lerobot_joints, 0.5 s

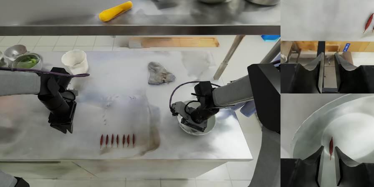R joints 8 124 58 -19 -13 -67, 324 -249 24, 5 23 -97, 97 -26 -1, 20. L joints -4 103 53 -41 0 -9, 245 277 117, -1 0 -100, 8 -100 0, 20. Camera 23 -28 700, 58 4 -82, 7 -100 -1
{"right_j1.pos": 7.7, "right_j2.pos": 124.2, "right_j3.pos": 58.0, "right_j4.pos": -19.1, "right_j5.pos": -12.9, "right_j6.pos": -66.8, "right_grip.pos": 23, "left_j1.pos": -4.3, "left_j2.pos": 103.2, "left_j3.pos": 53.2, "left_j4.pos": -40.6, "left_j5.pos": -0.2, "left_j6.pos": -8.7, "left_grip.pos": 23}

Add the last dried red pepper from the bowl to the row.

{"right_j1.pos": 7.8, "right_j2.pos": 125.2, "right_j3.pos": 58.6, "right_j4.pos": -18.1, "right_j5.pos": -12.4, "right_j6.pos": -66.3, "right_grip.pos": 24, "left_j1.pos": -4.3, "left_j2.pos": 103.2, "left_j3.pos": 53.2, "left_j4.pos": -40.6, "left_j5.pos": -0.2, "left_j6.pos": -8.7, "left_grip.pos": 24}
